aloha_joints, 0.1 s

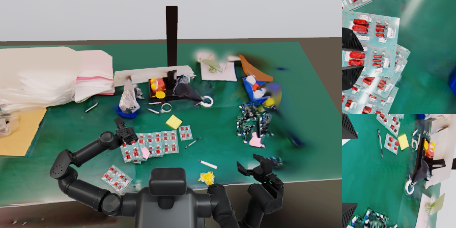R joints 25 -21 -75 -153 1 73 96, 269 -450 275, 76 31 -58, 38 -92 0, 108. L joints 87 109 91 -125 171 5 87, 417 243 194, 11 2 -99, 49 -87 4, 27. Camera -97 -28 1357, 53 1 -85, 0 -100 -1
[1.520, 1.909, 1.592, -2.179, 2.981, 0.082, 1.522, 0.25, 0.428, -0.361, -1.310, -2.676, 0.021, 1.282, 1.677, 1.00]

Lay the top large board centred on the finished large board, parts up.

[1.538, 1.682, 1.605, -2.327, 2.974, 0.084, 1.520, 0.09, 0.428, -0.361, -1.310, -2.676, 0.021, 1.282, 1.677, 1.00]
